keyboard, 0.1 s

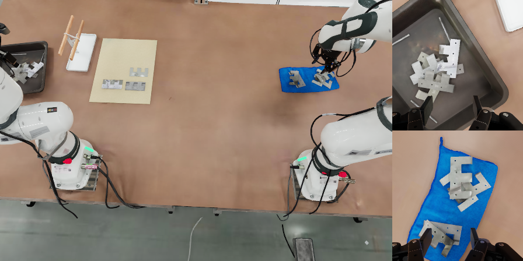R 600 950 712, 0 100 -1, 45 0 -89, 62. L -835 931 703, 6 100 2, 91 -5 -42, 63. Camera 1067, 2 93 37, 100 -2 0

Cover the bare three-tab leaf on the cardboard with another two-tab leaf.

L> a2 f1 x1
